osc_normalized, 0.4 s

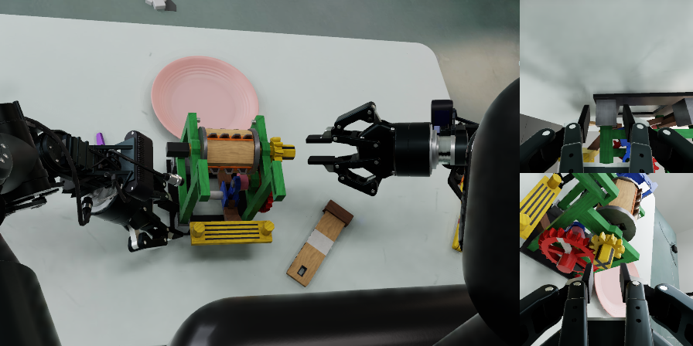R 374 -130 182, 29 81 -52, 68 21 70, 30. L 333 61 27, -4 -71 -70, 100 -7 1, 42. Camera 3 203 857, 42 -30 -85, -15 -95 27

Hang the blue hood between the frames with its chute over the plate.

[0.000, 0.000, 0.000, 0.000, 0.000, 0.000, 0.32, 0.010, 0.142, 0.139, -0.001, 0.004, 0.001, 0.04]
